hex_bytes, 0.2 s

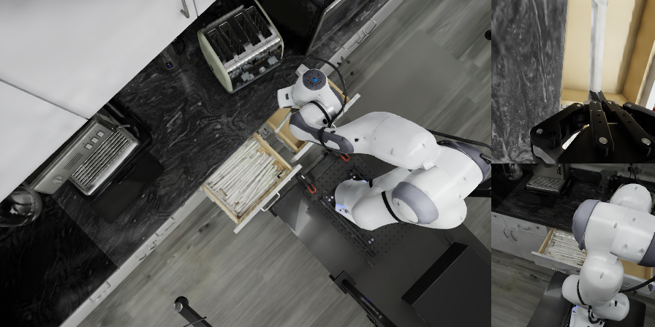R 196 1184 331, -2 100 1, 78 2 -62, 4. Camera 1239, 0 100 9, 100 0 0

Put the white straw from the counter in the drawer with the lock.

95089F86D82780F840FFF
